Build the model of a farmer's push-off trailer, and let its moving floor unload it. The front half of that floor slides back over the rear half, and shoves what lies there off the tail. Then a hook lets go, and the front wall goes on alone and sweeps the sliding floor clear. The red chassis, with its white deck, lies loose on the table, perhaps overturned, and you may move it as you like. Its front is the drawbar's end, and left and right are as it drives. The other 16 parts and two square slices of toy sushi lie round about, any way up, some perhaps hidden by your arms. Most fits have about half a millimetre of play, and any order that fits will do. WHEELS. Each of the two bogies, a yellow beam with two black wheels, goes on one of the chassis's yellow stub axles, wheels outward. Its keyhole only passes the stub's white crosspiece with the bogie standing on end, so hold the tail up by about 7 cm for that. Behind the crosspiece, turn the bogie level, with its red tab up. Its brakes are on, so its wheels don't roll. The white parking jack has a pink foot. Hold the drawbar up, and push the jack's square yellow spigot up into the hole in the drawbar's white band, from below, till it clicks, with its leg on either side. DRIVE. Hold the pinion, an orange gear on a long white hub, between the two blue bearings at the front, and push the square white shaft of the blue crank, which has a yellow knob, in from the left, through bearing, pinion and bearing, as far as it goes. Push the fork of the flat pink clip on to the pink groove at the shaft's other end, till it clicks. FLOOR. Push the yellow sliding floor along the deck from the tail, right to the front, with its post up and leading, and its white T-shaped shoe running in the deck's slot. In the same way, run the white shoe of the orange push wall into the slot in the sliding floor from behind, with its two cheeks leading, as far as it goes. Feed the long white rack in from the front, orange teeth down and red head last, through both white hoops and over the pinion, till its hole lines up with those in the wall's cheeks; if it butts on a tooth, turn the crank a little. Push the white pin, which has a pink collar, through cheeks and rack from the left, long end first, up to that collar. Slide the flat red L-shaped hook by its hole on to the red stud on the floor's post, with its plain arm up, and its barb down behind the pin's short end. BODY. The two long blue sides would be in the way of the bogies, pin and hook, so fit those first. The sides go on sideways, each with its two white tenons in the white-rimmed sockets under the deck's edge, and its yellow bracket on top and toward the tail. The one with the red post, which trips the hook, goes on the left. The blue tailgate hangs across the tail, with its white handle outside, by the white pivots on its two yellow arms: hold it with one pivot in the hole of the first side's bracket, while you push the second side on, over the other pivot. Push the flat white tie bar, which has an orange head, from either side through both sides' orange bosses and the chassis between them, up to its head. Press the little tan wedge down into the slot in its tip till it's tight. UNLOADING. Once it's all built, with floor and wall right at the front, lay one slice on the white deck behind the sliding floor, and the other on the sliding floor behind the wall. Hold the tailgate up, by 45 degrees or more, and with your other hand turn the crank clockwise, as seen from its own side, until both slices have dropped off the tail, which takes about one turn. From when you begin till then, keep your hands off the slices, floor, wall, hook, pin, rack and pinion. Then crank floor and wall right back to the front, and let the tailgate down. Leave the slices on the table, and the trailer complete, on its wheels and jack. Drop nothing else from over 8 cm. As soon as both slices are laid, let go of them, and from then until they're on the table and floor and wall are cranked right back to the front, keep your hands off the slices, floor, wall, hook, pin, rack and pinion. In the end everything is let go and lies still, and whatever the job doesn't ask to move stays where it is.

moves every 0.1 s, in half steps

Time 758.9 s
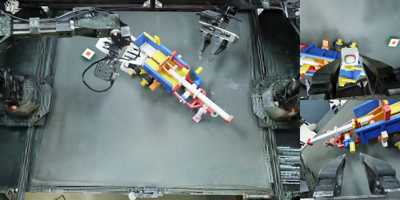C569 R547721371456546423434541563029 L483706361504600500411503545036

L553470562501524502490
L538474547502516499490
L535480547500516500490
L538484552498520501490
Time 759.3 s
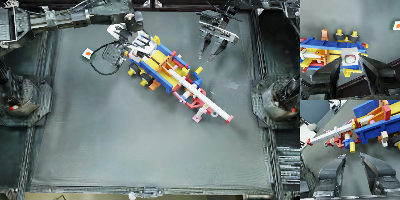C569 R547721371456546423434541563029 L489704370501600499417501556036

L538484559498520501490
L524486539500512500490
L518492531500508500490
L517498525500510500490
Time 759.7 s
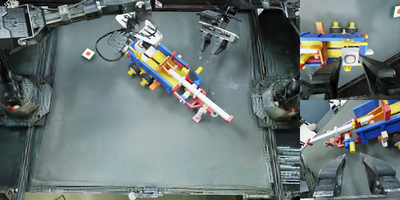C569 R547721371456546423434541563029 L493705378498600498423500563036

L516502530500510500490
L515500529499508498490
L510492517
L507492508
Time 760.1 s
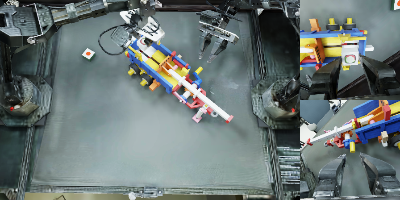C569 R547721371456546423434541563029 L495707382497600497425499567036

L505498501
L504500500
L503506498
L501508497
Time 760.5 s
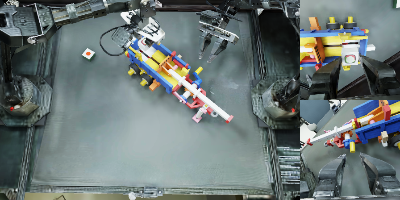C569 R547721371456546423434541563029 L496709382498600498425500567036

L499508498
L500502496
L498496497
L499494498
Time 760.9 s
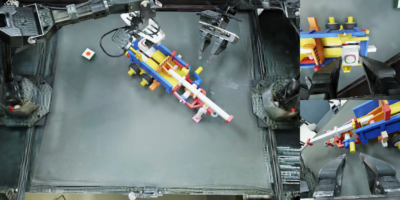C569 R547721371456546423434541563029 L495711382498600498425500567036

L500494496
L500492496
L498492497
L499492498
L499492498
L501492497
L500492500
L500490500
L501494497
hold
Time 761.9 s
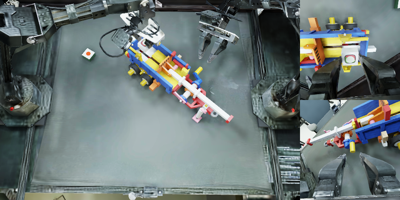C569 R547721371456546423434541563029 L495710382499600498425501567036

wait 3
L503506501
L503512501
L504512502502498499490
L502516503
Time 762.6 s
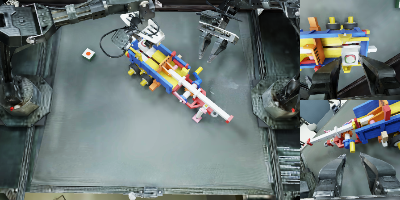C569 R547721371456546423434541563029 L496711382499600498425501567036

L504518502
L502518503503498501490
L502520503
L502520503
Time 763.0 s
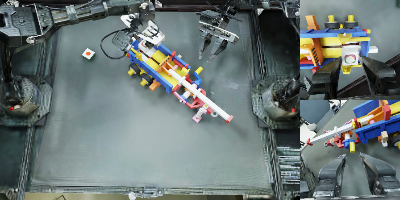C569 R547721371456546423434541563029 L496713383500600499425501566036

L502520503
L502524503
L500526500
L500524500
